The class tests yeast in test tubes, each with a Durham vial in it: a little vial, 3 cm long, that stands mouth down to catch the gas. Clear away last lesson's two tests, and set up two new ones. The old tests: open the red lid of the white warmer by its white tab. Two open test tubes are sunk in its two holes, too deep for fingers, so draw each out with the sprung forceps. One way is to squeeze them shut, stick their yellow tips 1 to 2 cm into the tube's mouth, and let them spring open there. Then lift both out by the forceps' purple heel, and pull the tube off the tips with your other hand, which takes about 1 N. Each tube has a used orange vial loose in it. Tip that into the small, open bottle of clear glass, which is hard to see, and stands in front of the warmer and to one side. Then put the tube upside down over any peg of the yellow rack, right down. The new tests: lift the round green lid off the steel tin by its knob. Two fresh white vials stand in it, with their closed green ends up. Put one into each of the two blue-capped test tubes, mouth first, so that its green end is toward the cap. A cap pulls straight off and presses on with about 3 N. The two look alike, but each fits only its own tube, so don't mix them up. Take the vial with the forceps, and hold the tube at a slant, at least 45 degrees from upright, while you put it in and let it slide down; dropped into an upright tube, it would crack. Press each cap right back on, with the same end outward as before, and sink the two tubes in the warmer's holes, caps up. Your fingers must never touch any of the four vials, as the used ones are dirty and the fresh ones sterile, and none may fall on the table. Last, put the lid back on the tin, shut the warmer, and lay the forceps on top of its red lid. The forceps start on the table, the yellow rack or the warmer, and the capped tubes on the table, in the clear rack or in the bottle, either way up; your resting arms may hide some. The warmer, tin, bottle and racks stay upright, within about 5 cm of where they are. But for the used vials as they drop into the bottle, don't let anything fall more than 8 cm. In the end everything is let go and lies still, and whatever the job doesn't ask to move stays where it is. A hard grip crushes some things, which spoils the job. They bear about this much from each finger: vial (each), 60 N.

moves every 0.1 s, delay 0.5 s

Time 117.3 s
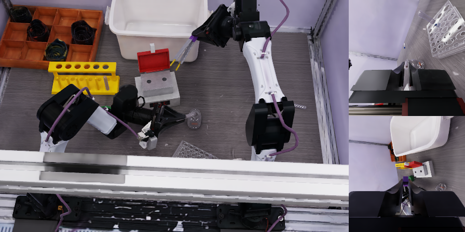C560 R519744461443556561561578486014 L512794415597510478482590461010

L501498502476490512490
L500498503476490512490
L500498503477489512490
L500498503477489512490
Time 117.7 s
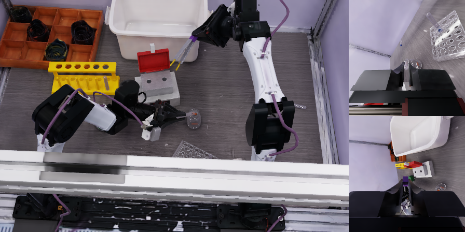C560 R519744461443556561561578486014 L512793417597513481479580444010

L500497502478488512490
L500496502479488512490
L500495502480488512490
L500493503481487512490
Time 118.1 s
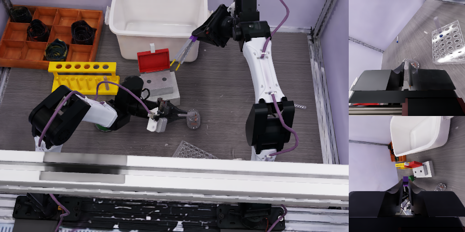C560 R519744461443556561561578486014 L513792418597518485477566429010

L500493503481486512490
L501490503484488510490
L502486503487489508490
L503483503492492505490
